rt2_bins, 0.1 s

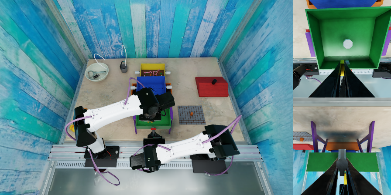R 78 4 130, 77 1 -64, -1 100 1, 15. L 151 22 190, 17 0 -99, -1 -100 0, 7. Camera -108 22 852, 49 3 -87, 1 -100 -2

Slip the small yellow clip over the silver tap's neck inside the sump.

0 128 128 128 128 128 128 255 128 124 127 128 128 128 255
